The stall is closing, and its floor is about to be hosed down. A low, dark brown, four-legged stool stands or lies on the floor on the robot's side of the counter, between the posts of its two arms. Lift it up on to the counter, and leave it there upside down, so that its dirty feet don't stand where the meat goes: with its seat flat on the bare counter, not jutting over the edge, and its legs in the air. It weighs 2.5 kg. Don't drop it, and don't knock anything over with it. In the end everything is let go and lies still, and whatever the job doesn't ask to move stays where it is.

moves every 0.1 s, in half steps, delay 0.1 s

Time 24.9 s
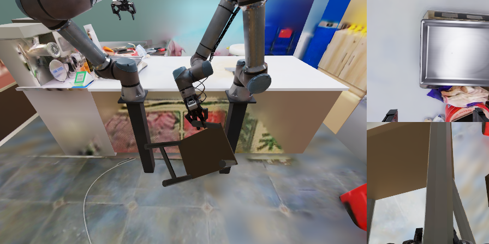C537 R525638420537582456578447467034 L403531589500590544400500501087

R492450503500510500490
R492450503500510500490
R491450505500510500490
R489450505500510500490
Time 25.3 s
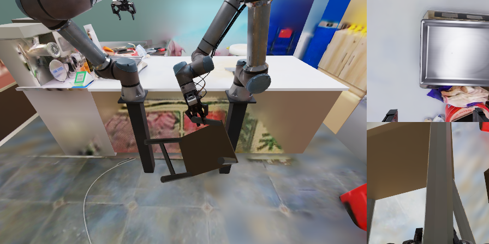C537 R525632420535582454576447464034 L403531589500590544400500501087

R489450505500510502490
R489448505500512502490
R489448505500512502490
R489448505500512500490
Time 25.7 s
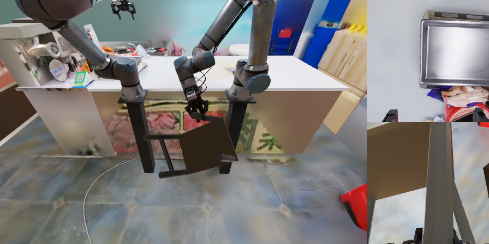C537 R524626421533582453575447461034 L403531589500590544400500501087

R490450503500512500490
R489450505500512500490
R489448505500512500490
R489448505500512500490
